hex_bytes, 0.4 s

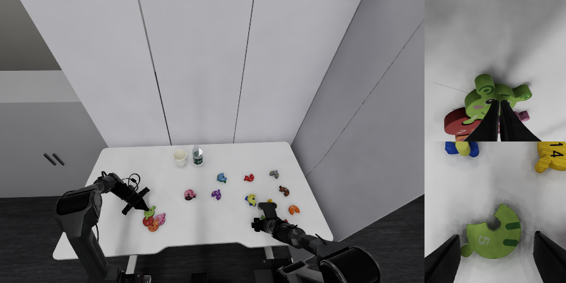R 246 855 306, -1 89 45, 100 1 1, 63. L -304 854 369, 52 84 -16, 66 -27 71, 0. Camera 880, 1 72 69, 100 -1 0

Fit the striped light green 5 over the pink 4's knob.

7C07FF88D7D17578015C0800800800800800800FFF
